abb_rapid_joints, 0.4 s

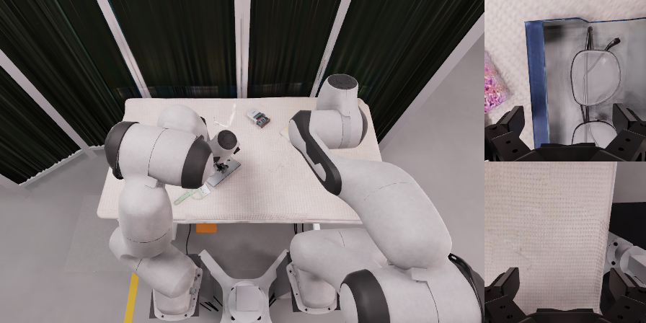R joints 1 -39 1 -154 0 112 46, 323 -244 296, -4 0 -100, -100 0 4, 85. L joints -36 18 20 -144 57 165 -70, 455 123 35, 27 24 -93, -69 -62 -36, 85. Camera -144 14 1122, 48 -2 -88, -4 -100 0
T_ROB_R: MoveAbsJ [0.5,-39.4,0.6,-153.8,0.2,111.9,46.0], vmax, fine, tool0;
T_ROB_R: g_MoveTo 84.9;
T_ROB_L: MoveAbsJ [-36.5,17.6,20.0,-144.2,57.1,165.2,-69.7], vmax, fine, tool0;
T_ROB_L: g_MoveTo 84.9;

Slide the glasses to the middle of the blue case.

T_ROB_L: MoveAbsJ [-34.3,19.0,20.0,-142.6,55.7,166.2,-66.2], vmax, fine, tool0;
T_ROB_L: g_MoveTo 85.0;
